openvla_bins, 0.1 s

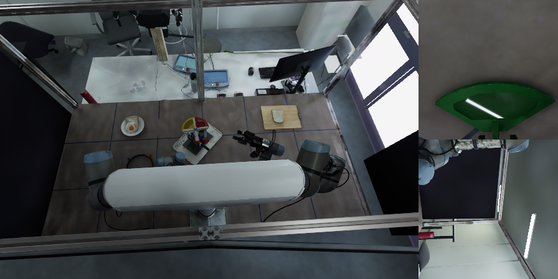R 161 -32 1314, -94 -34 -7, 19 -35 -92, 87. L -309 325 1614, -37 68 64, 68 66 -31, 28. Camera 1651, 0 -42 -91

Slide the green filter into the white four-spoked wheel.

128 128 128 128 128 128 255 127 129 129 128 128 128 81
